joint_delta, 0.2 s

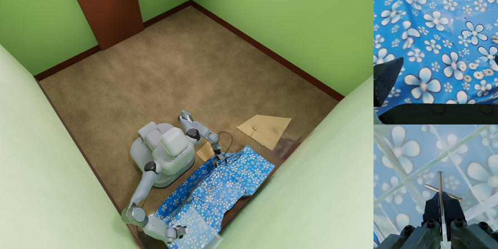R joints -113 -42 41 98 78 -13 -28, 459 -298 73, 17 30 -94, 87 -49 0, 4. L joints 121 -72 -71 -135 -26 29 34, 295 320 108, 77 -26 -59, -29 -96 4, 101. Camera 440 -253 1860, -36 31 -88, 66 76 0

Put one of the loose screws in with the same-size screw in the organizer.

R500500500500500500500515
